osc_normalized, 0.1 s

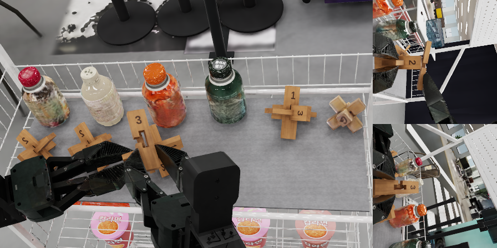R 491 8 180, 80 55 -23, 46 -82 -35, 24. L 511 56 135, 42 -91 -4, -90 -41 -13, 8. Camera 151 -202 733, 56 24 -79, 14 -97 -19

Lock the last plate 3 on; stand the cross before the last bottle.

[0.005, 0.014, 0.002, 0.000, 0.000, 0.000, 1.00, 0.000, 0.000, 0.000, 0.000, 0.000, 0.000, 1.00]
